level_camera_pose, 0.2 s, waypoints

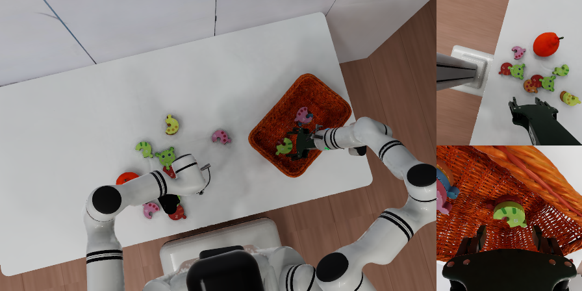R 226 1339 185, -47 88 4, -8 1 -100, 62. L -69 1345 79, 0 100 0, -47 0 88, 63. Camera 1417, 0 99 13, 100 0 0
R556835296453588504492501400062 L483836270500600500453500588063

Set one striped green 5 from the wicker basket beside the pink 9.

R557835296454589504492500400063
